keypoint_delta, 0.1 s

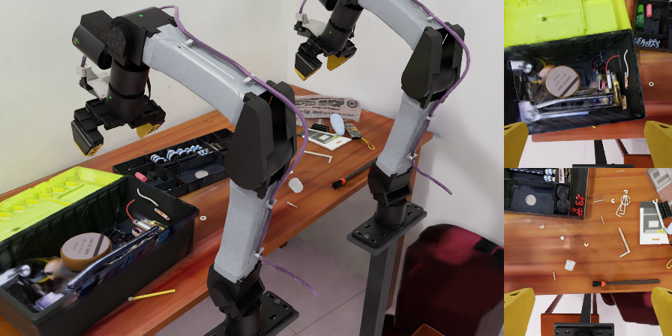R 154 433 1185, -31 90 30, 72 1 70, 93. L -243 427 820, -33 89 32, 72 1 70, 93. Camera 733, 0 51 86, 100 0 0

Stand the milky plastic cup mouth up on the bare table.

R471553501538515476539521444
